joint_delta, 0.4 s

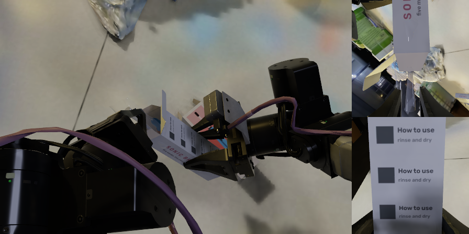R joints 30 90 39 -6 -64 -38, 184 -28 132, -24 90 -37, 95 15 -26, 49. L joints -78 71 58 -47 -47 77, 180 63 235, 79 -17 -59, -31 72 -62, 17. Camera 8 11 724, 36 -1 -93, 15 -99 7

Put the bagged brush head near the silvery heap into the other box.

R500500500500500500498 L481533500504468464485
